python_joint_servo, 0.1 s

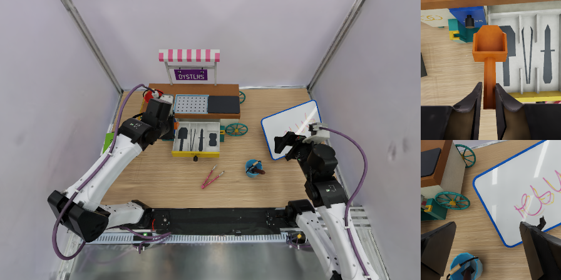R joints 7 28 32 -18 2 17, 253 -274 225, 97 7 -24, 0 -96 -27, 87. L joints -28 74 73 -49 -16 -15, 303 189 225, 68 -5 -73, -10 -99 -3, 15. Camera -116 13 863, 51 2 -86, -1 -100 -2
right.servo_j([0.116, 0.491, 0.560, -0.322, 0.042, 0.295])
right.gripper.move(0.087)
left.servo_j([-0.482, 1.288, 1.282, -0.856, -0.286, -0.266])
left.gripper.move(0.015)

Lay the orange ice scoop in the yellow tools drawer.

left.servo_j([-0.539, 1.240, 1.171, -0.716, -0.365, -0.323])
left.gripper.move(0.000)
